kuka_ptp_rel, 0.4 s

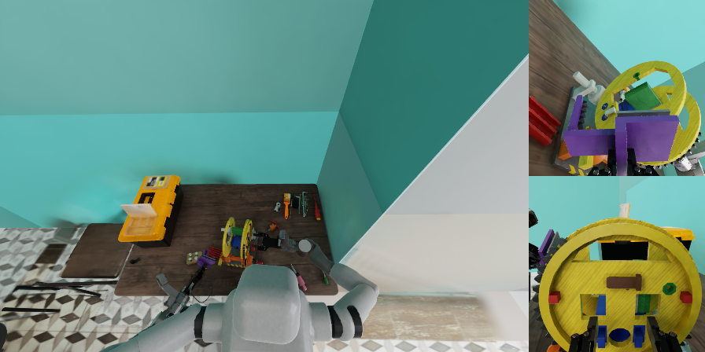R joints 30 42 -64 -94 46 -18 34, 366 61 157, 14 99 3, 99 -14 0, 52. L joints -59 125 134 -133 -110 -27 -43, 235 302 171, 90 -41 -16, -10 -53 84, 10. Camera -48 -1 1192, 64 1 -77, 0 -100 -1

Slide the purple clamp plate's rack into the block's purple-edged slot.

R: GRIP(52.7)
L: PTP_REL {A1 6.08, A2 -8.86, A3 6.48, A4 1.91, A5 -5.69, A6 -6.87, A7 -12.67}
L: GRIP(0.0)
